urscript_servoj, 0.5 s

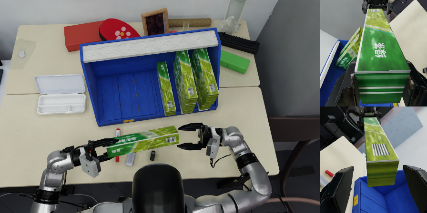R joints -33 -70 32 2 54 -57 61, 229 -80 243, -5 100 6, 64 -2 77, 60. L joints 8 75 29 -23 -47 -27 -62, 200 122 256, 30 -94 -17, -64 -7 -76, 36. Camera -12 6 1035, 40 -3 -91, -3 -100 1
servoj([-0.5724, -1.2148, 0.5650, 0.0364, 0.9508, -0.9934, 1.0648]) # right
rq_move(69) # right
servoj([0.1476, 1.3031, 0.4997, -0.4037, -0.8121, -0.4712, -1.0751]) # left
rq_move(144) # left

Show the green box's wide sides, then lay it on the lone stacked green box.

servoj([-0.6079, -1.1881, 0.5644, 0.0920, 1.0030, -1.0150, 1.1695]) # right
servoj([0.0792, 1.3370, 0.4749, -0.3442, -0.8674, -0.5268, -1.1497]) # left
rq_move(181) # left
